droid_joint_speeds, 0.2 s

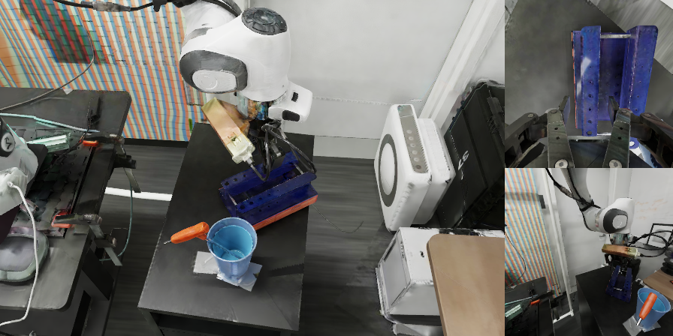R joints 12 25 -7 -122 5 147 -32, 572 49 108, 0 0 -100, 56 -83 0, 52. Camera 602 -501 821, -5 59 -80, 100 9 0

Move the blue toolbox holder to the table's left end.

[-0.02, 0.00, 0.02, 0.01, -0.01, 0.00, 0.01, 0.42]
